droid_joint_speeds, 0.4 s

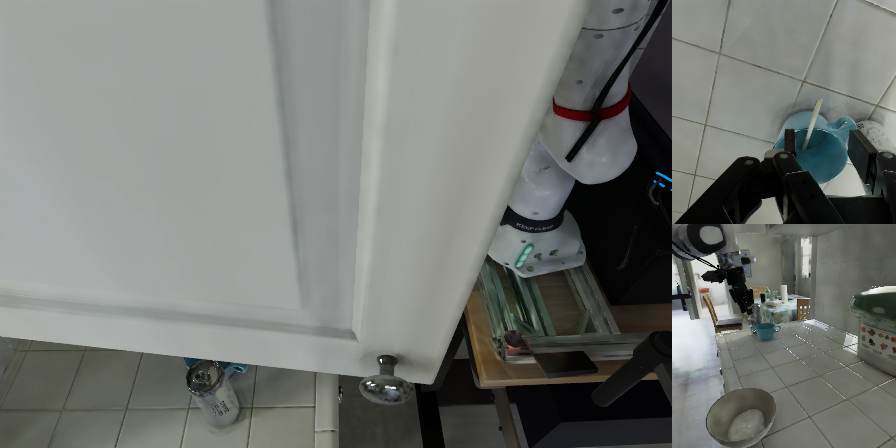R joints 9 10 12 -132 -6 154 9, 538 212 155, 19 6 -98, -29 96 0, 40. Camera 422 614 819, -3 -66 -75, -100 4 0

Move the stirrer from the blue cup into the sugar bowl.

[0.05, 0.24, -0.06, 0.06, -0.12, 0.17, 0.08, 0.52]
